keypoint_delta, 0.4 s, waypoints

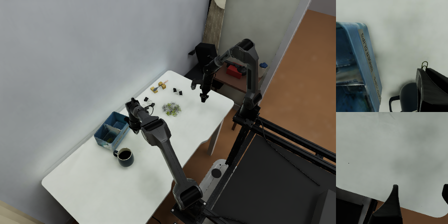R 236 997 955, -2 100 -3, 29 4 96, 69. L -177 1008 692, -2 100 0, 84 2 -54, 5. Camera 1120, 0 77 64, 100 0 0

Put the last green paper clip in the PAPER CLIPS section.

R500500500499500496501500504 L362491471451495551459486539
